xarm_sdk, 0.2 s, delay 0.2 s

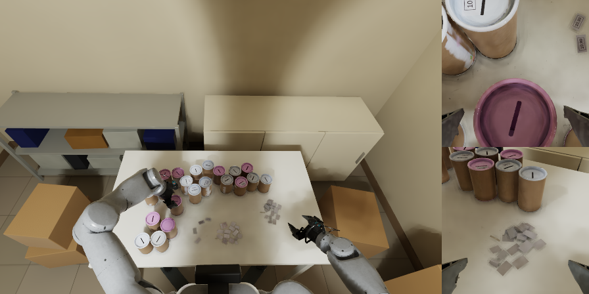R 362 -384 181, 75 34 -57, 42 -91 2, 82. L 503 212 120, 12 -33 -94, -94 -34 0, 83. Camera -50 16 1208, 64 -4 -77, -2 -100 3
right.set_servo_cartesian([361.6, -384.1, 180.6, 178.5, -55.5, 26.2])
right.set_gripper_position(845)
left.set_servo_cartesian([503.0, 211.9, 120.5, -179.8, -20.7, -70.2])
left.set_gripper_position(850)

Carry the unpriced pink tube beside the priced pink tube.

left.set_servo_cartesian([502.5, 213.2, 110.2, -180.1, -20.4, -70.1])
left.set_gripper_position(564)
